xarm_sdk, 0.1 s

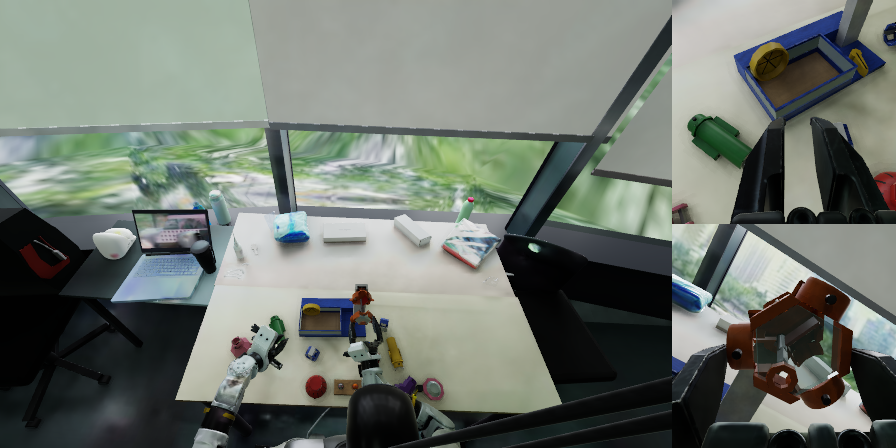R 355 6 157, 96 18 22, 4 -86 51, 67. L 290 235 159, 75 -44 -49, -50 -87 0, 13. Camera -73 66 1016, 70 4 -71, 6 -100 0
right.set_servo_cartesian([355.5, 6.1, 157.3, 66.3, -56.3, 120.6])
right.set_gripper_position(701)
left.set_servo_cartesian([289.9, 234.7, 159.3, 179.8, -60.6, -29.8])
left.set_gripper_position(131)

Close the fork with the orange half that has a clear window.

right.set_servo_cartesian([359.9, 7.2, 158.3, 65.7, -57.0, 121.8])
right.set_gripper_position(275)
left.set_servo_cartesian([289.9, 234.4, 159.2, 179.7, -60.6, -29.7])
left.set_gripper_position(135)
